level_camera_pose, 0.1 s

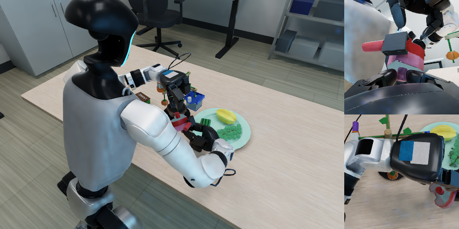R 44 574 530, -92 -37 14, 7 19 98, 12, tips -32 76 131, -33 94 124, -59 42 53. L 14 493 571, 13 87 -47, 34 -48 -81, 39, tips 26 60 119, 28 108 122, 54 44 49. Camera 694, 0 68 73, 100 0 0
R511643382408463514507519598012t500500500i500500500m500500500 L504623393513587453534452419039t500500500i500500500m500500500

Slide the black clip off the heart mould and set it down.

R511643382408463514507519598000 L504622392513587453532451419036t500499500
